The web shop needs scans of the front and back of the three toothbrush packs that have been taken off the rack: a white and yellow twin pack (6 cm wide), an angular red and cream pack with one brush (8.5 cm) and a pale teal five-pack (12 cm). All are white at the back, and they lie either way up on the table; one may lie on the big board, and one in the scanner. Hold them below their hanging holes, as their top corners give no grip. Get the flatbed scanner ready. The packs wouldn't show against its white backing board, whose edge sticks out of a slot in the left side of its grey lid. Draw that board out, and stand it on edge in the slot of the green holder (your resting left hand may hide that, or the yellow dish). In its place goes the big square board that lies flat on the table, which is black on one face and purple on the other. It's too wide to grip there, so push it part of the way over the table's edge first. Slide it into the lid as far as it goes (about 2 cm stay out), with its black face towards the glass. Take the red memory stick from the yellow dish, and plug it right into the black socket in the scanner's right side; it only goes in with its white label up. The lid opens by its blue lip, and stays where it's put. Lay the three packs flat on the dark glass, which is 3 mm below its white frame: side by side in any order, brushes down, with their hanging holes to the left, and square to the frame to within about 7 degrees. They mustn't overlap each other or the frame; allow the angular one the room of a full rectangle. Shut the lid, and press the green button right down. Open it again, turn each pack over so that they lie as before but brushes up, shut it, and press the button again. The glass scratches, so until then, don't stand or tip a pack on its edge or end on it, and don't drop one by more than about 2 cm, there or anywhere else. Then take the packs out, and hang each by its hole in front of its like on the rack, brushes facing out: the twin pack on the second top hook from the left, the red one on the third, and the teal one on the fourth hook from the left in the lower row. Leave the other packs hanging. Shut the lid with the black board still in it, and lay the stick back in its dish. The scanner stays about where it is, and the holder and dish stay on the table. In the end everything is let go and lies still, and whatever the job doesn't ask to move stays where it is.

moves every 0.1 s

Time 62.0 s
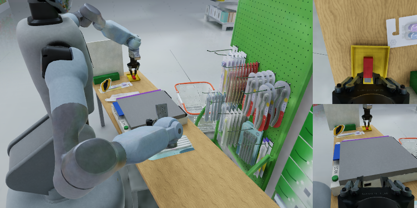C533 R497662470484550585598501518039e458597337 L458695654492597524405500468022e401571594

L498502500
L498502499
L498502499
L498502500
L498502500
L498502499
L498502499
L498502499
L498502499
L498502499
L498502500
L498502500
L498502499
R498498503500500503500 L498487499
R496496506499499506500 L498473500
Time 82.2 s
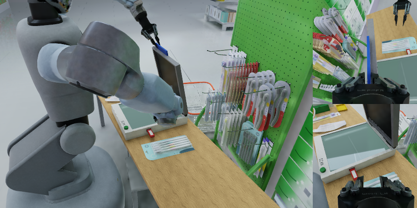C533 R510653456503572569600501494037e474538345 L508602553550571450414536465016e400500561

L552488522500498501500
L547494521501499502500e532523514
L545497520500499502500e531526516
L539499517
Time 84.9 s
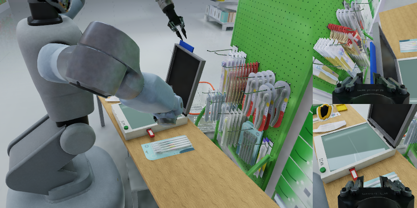C533 R510653456503572569600501494037e474538345 L542595568548572450413530460025e424519568

L476489501490486496500
L456508500486482497540
L449516496485480497540
L443526493484478499540e421498520
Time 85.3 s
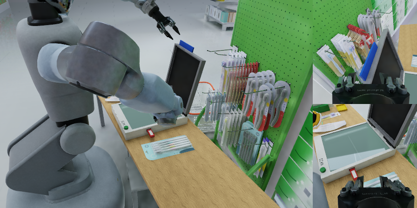C533 R510653456503572569600501494037e474538345 L531595571565560454429528436056e404512573

L441532491484476501540e421507518
L440539489485475504531
L439542488486475506517
L442544489488477507505
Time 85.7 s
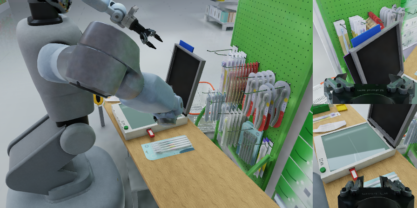C533 R510653456503572569600501494037e474538345 L506611573579556475464510407098e373515578

L444546490489478509500e454512499
L445548491491480511500e465509497
L447548490492481513500
L448551492493482515500
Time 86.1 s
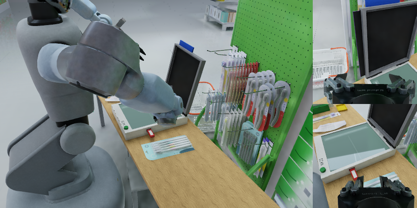C533 R510653456503572569600501494037e474538345 L487628574576565492492497400098e361517577

L448553493494483517500
L450555493496485517500
L453555492497488517500e506513511
L455557492496490517500e508521517
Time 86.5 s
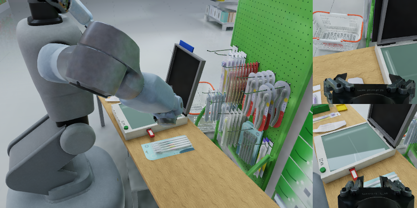C533 R510653456503572569600501494037e474538345 L465652576556582507520495402098e364520579

L461555492496492516500
L462557494498494517500
L463559495499495517500
L471554494498496513500e515539521
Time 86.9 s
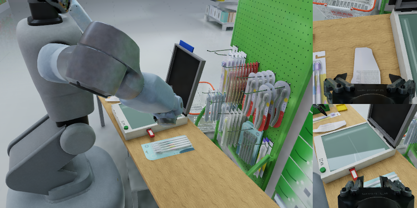C533 R510653456503572569600501494037e474538345 L450674576535593511530500405098e372530587

L480548494498497509500e512539518
L491533495498499504500
L497521494
L500510495
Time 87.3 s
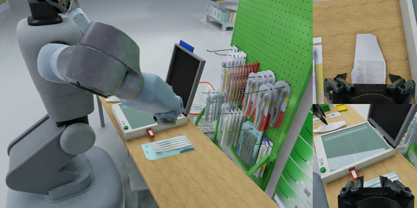C533 R510653456503572569600501494037e474538345 L446685576529595511532501405098e375540591

L500504495
L501501495
L500500495
L500500495
L500500495
L500500495
L500500495
L500501494
L500501494
L500501495
L500500495
L500500495
L501511494
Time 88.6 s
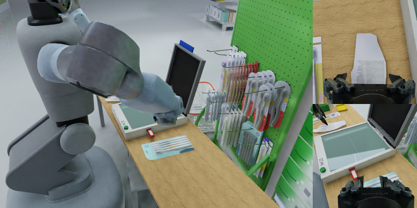C533 R510653456503572569600501494037e474538345 L446687576529595511532501405098e376541592

L501522494
L499519495
L499511495
L501506495
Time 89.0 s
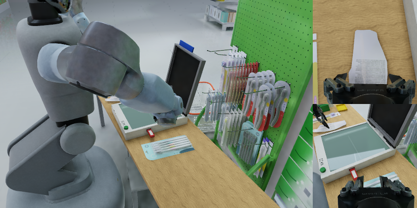C533 R510653456503572569600501494037e474538345 L446693576529595511532501405098e380545593

L500506495
L501507496
L501507496
L501507495
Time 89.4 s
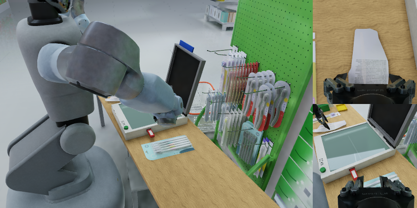C533 R510653456503572569600501494037e474538345 L447695576529595511532501405098e382547593

L500508495
L500506495
L500504495
L501502495499502500460
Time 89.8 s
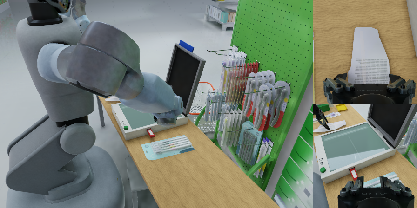C533 R510653456503572569600501494037e474538345 L447697576529595511532501405093e383548594

L501501495499502500460
L500501495499501500460
L499501494498501500460e496502500
L499501494498501500460
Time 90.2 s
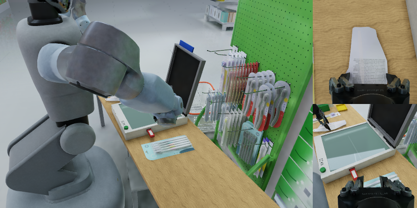C533 R510653456503572569600501494037e474538345 L447697576529595511531501405084e383548594

L499500494499500500460
L499500494
L499501494
L500501494
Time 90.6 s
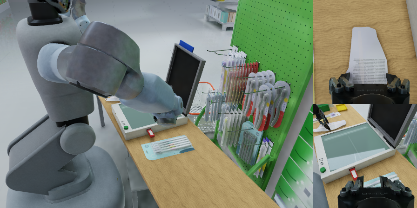C533 R510653456503572569600501494037e474538345 L447697576529595511532501405084e382548594

L500501495
L499501495
L499500495
L499500495
L499501495
L500501495
L500500494
L499500494
L499501495
L499501495
L499486495
L499471495
L504464490498504499490
L506464485499507499490
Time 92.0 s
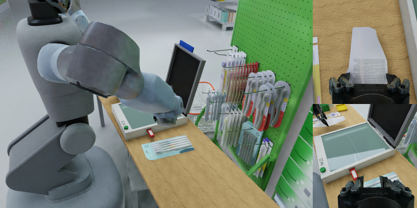C533 R510653456503572569600501494037e474538345 L447687575529595509529501404084e376542592

L510469473499516499490e489482493
L513473462499524499490e499483494
L515476455499527499490
L516476452499530500490
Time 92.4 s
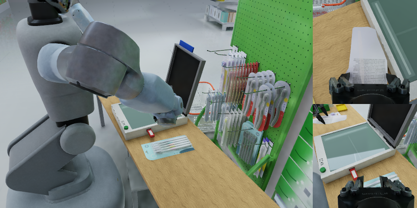C533 R510653456503572569600501494037e474538345 L452676561531595500495501400084e377534589

L516479450499531500490
L516482451499531500490
L513489450499531501490
L513493451499531501490
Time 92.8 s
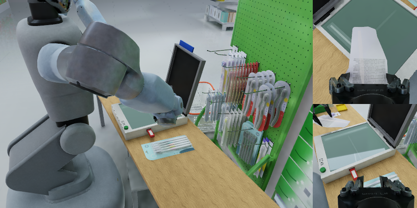C533 R510653456503572569600501494037e474538345 L459669543528595486453501412084e391527585

L512498451499531501490
L513502453499530501490
L512505452499530501490
L513506452499531501490
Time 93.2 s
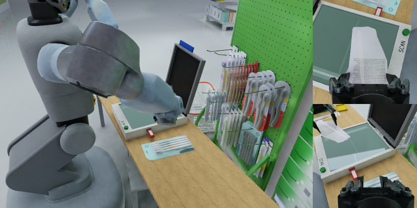C533 R510653456503572569600501494037e474538345 L466670525519595476419501441084e410525580

L510510462499526501490
L509513474499520501490e534512491
L505519491499510501490e521518500
L504523503499503501490
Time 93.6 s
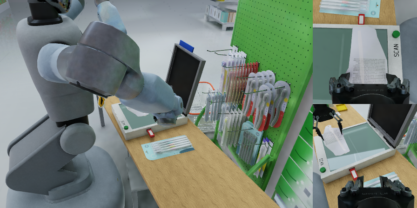C533 R510653456503572569600501494037e474538345 L471675518514595472408502461084e423528576

L498516504
L495506500
L495501497
L495501497
L495501497
L494501496
